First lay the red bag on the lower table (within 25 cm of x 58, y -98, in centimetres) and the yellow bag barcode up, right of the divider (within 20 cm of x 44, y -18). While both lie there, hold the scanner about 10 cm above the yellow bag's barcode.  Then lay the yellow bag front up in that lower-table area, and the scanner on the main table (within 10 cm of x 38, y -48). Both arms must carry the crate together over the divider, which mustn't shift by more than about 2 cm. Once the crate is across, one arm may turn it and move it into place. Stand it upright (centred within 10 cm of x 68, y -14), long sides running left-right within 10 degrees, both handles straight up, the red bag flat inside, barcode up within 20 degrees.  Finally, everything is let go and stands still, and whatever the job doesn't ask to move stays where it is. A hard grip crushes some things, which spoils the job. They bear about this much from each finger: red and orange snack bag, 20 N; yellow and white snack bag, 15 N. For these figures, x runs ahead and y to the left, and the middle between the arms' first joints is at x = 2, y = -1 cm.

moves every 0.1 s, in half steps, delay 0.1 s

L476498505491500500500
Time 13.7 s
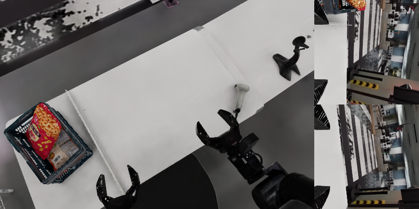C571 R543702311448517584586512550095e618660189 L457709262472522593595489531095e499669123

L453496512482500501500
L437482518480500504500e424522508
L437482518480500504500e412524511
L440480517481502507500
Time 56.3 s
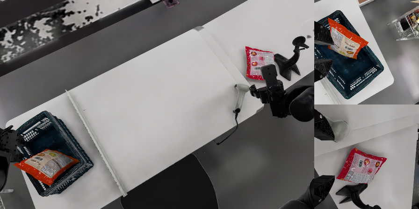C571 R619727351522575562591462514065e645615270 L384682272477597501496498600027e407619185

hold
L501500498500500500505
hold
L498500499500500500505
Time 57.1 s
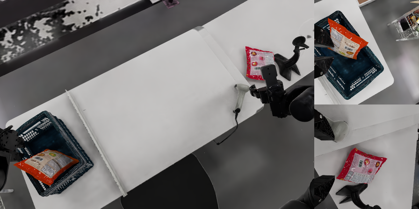C571 R618727351522575562591462514065e645615270 L384682272478597501496498600017e407619185

hold
L500500500500500500505
hold
L498500499500500500505
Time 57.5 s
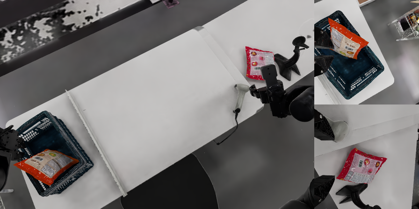C571 R618727351522575562591462514065e645615270 L385682272478597501496498600012e407619185

hold
L500500500500500500505
hold
L500500500500500500505
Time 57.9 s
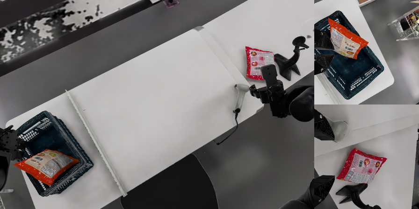C571 R618727351522575562591462514065e645615270 L384682272478597501496498600008e407619185

hold
L500500500500500500505
hold
L500500500500500500505
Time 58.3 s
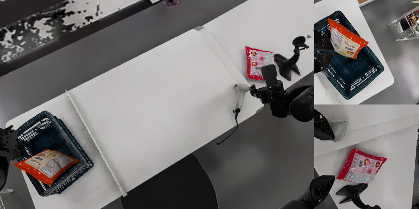C571 R618727351522575562591462514065e645615270 L384682272478597501496498600003e407619185

hold
L500500500500500500505
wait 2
R484510486500512509500 L501522492498510499520
R470518474501524518500 L503546484496518498520
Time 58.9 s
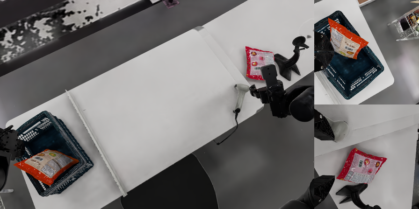C571 R618728351522576561592463512065e645615271 L385682272478597502498498600002e407619185

R460524467499524522500 L502560477495520498537
R462524468499524522500 L502558477495520498527
R462524468499526522500 L502556477495520498537
R460526467499526522500 L502558477495520496526
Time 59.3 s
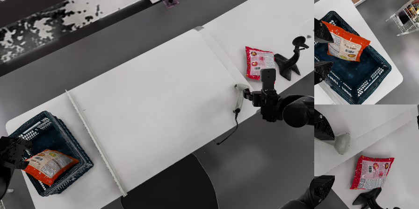C571 R612731345522579558597476496065e644617272 L385691269479598502511500599035e407621182

R463526466497524521500 L502558477495520496537
R464528464497524521500 L500558476495520498527
R463526466500524520500 L502558477495522498530
R462526463499524522500 L502558477495520498520
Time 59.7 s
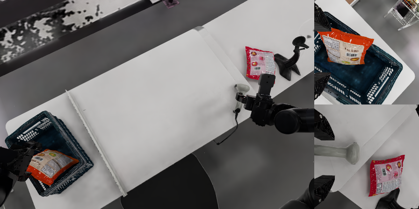C571 R603737339519582553597494475065e641621276 L386704264482598503529503596079e407624180

R478516477499514513500 L501552478496518498512
R493506490 L502544481496516498500
L503536484496512498500
L501522492498506499500
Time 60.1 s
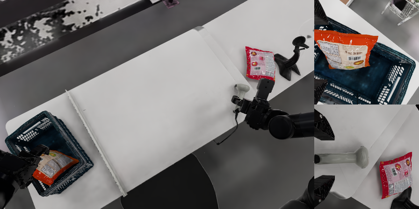C571 R599739335517584551594501467065e639623279 L386714261483599503541504591095e407626179

L502518495498506499500
L502518495498508499500
L503518493498508499500
L502516495498506499500
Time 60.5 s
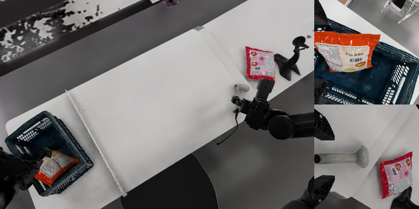C571 R599739335518584551594501467065e639623279 L386718259484599502545505589095e407627179

L502516495498504499500
L502516495498506499500
L502516495498506499500
L502510496
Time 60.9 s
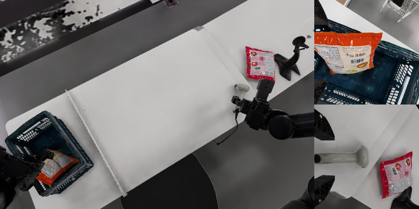C571 R599739335518584551594501467065e639623279 L386720258484599502548506587095e407628180

L503506499
hold
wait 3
L500506500
L499512502
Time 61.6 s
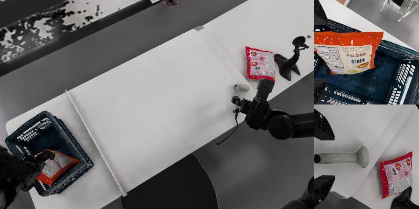C571 R599739335518584551594501467065e639623279 L386721258485599502549506587095e407628180

L499516502
L502516501
L500514500
L499514502
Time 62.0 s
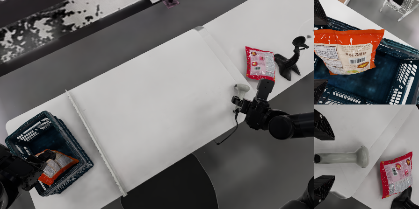C571 R599739335518584551594501467065e639623279 L386724258485599502549506587095e408629181

L499516502497500501500
L499516502
L500510500
L499508502
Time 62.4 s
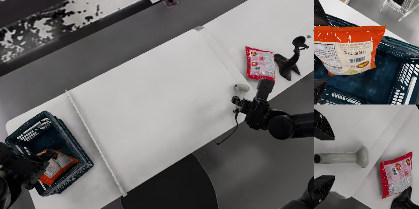C571 R599739335518584551594501467065e639623279 L386727259484599501550507587095e408630183

L500510504
L501514507497500501500
L499514506
L499514506
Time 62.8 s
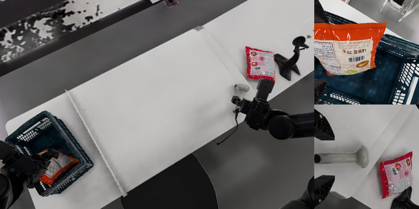C571 R599739335518584551594501467065e639623279 L386730260484599500549508587095e409631185

L500514504497500501500
L503510503
L502508505
L499510506
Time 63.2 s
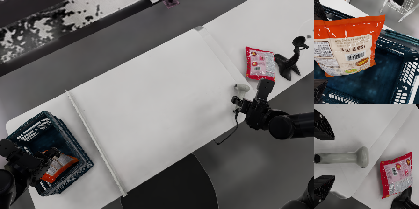C571 R599739335518584551594501467065e639623279 L386732261484599499550509586095e409632188

L502512510
L502512510499500502500
L500512509
L500512509
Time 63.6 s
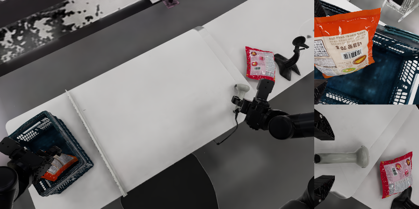C571 R599739335518584551594501467065e639623279 L386734262483599499549510586095e410633190

L500508511
L502508514
L500506515
L501506513501500498500
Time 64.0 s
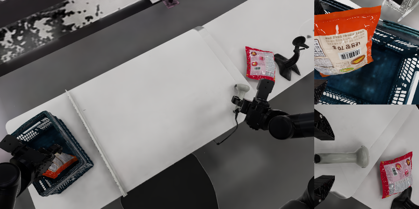C571 R599739335518584551594501467065e639623279 L386736265482598498549510586095e411635193

L499506513503500497500
L499502513503500497494
L499498513503500497494
L499494517506502496495
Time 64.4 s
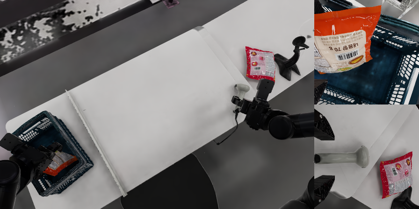C571 R599739335518584551594501467065e639623279 L386737267484599500549508587093e412635195

L500494520508502497500
L498492519505500498500
L496492518505500498500
L496492518506500496490
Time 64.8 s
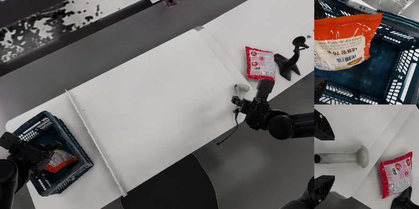C571 R599739335518584551594501467065e639623279 L386736270486599504550504586090e412635196

L494494517508500497490
L495494520509500495492
L497494516509500495500
L493492516508500497500
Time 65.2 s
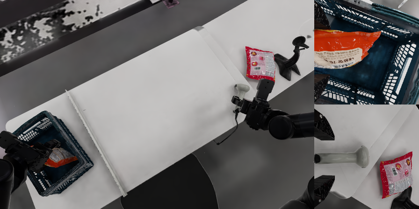C571 R599739335518584551594501467065e639623279 L385736273489599508551498586081e412635197

L493492515506500496500
L495494511
L498496505
L500496504
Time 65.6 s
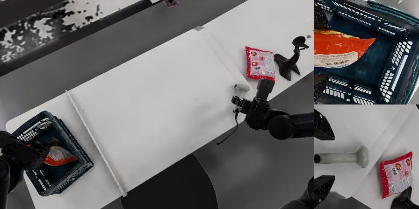C571 R599739335518584551594501467065e639623279 L384735275491599512550494586081e413635198

L500496504
L500496504
L500496504
L501496503
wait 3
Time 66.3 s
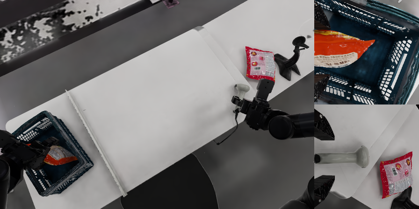C571 R599739335518584551594500467065e639623279 L384735276491599512551494586081e412635198

hold
L499500497509500495495
L500500496517500490495
L499504488510498493494
L503506493501500498494
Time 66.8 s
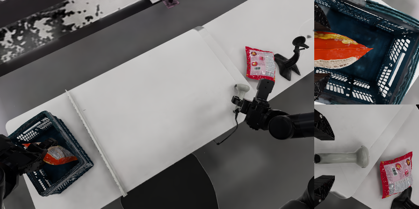C571 R599739335518584551594500467065e639623279 L384734275495598519550486586077e411634194

L505502502500502500494
L504502502500500500494
L504502502500500500494
L503502499500500500494
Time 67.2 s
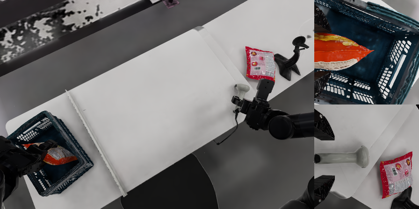C571 R599739335518584551594500467065e639623279 L384734275495598520550485586071e411635193

L501502498500500500494
L501502498500500500494
L503502499500500500494
L503502499500500500494
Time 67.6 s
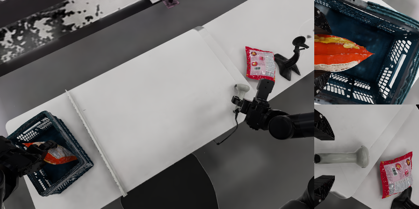C571 R599739335518584551594500467065e639623279 L384734275495598520550485586065e411635193

L503502499500500500494
L503502499500500500495
L503502499501500498507
L503472499501502498505
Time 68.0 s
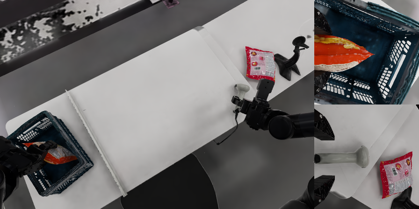C571 R599739335518584551594500467065e639623279 L384734275495598520549485586063e411635193

L503440499
L496408505
L494394504
L495390502
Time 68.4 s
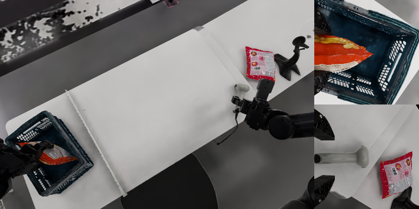C571 R599739335518584551594500467065e639623279 L385722274496598519550485585063e409630189

L495388502
L497386503
L496386500
L500394500e496482485
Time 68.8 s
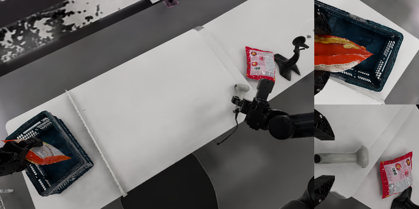C571 R599739335518584551594500467065e639623279 L385704273496598519550485585063e407624184

L502400501e498486490
L526436505506506496500
L541466507510512493500
L552488506510514492500
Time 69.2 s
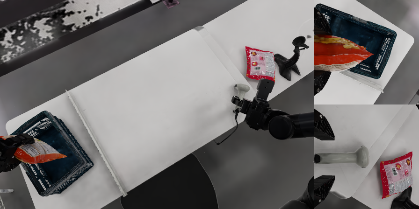C571 R599739335518584551594500467065e639623279 L387686273497598521551483584063e407620181

L557494506512512492500
L559498505510512492500
L559498505510512492500
L559498505510512492500
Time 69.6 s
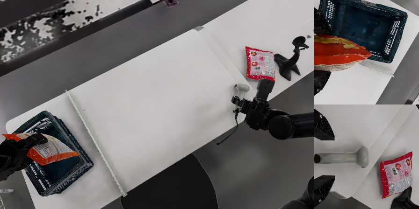C571 R599739335518584551594500467065e639623279 L400684274507595529558472577063e406621176

L557498504510512492500
L557498506510512492500
L555498505510512492500
L557498504510512492500
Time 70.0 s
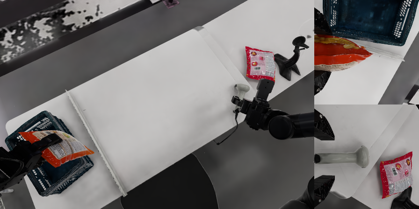C571 R599739335518584551594500467065e639623279 L412684276517592535562462569063e406622173

L557500504510512492500
L557502504510512492500e502518490
L556502503510512493500e502520490
L558504502510512492500
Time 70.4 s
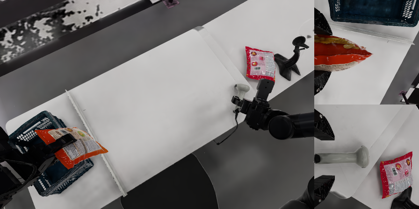C571 R599739335518584551594500467065e639623279 L425685277525588540565454560063e407624171

L558506502510512492500
L555510500508512493500
L555510500506512492500
L556512501504510491500
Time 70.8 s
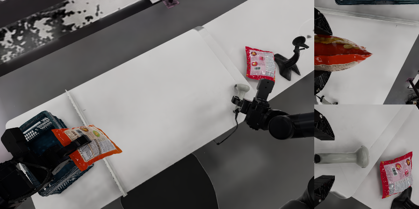C571 R599739335518584551594500467065e639623279 L435686277533584543567447552063e407626170

L556514501503510493500
L556516501505510494500
L557516499506512492500
L558520498504512491500
